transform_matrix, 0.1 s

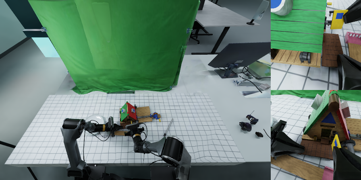R 292 0 69, 82 25 -51, 30 -95 0, 3. L 295 94 22, 20 -88 -42, -97 -23 0, 0. Camera -58 -43 899, 65 2 -76, 2 -100 -1
right matrix: 0.486 0.298 0.822 0.292 0.155 -0.955 0.255 0.000 0.860 0.003 -0.510 0.069; gripper: 0.003
left matrix: 0.100 -0.974 0.205 0.295 -0.407 -0.228 -0.885 0.094 0.908 0.005 -0.419 0.022; gripper: 0.000

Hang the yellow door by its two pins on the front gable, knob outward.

right matrix: 0.478 0.314 0.820 0.294 0.164 -0.949 0.268 0.002 0.863 0.007 -0.506 0.070; gripper: 0.000
left matrix: 0.100 -0.974 0.205 0.295 -0.408 -0.228 -0.884 0.094 0.908 0.005 -0.420 0.022
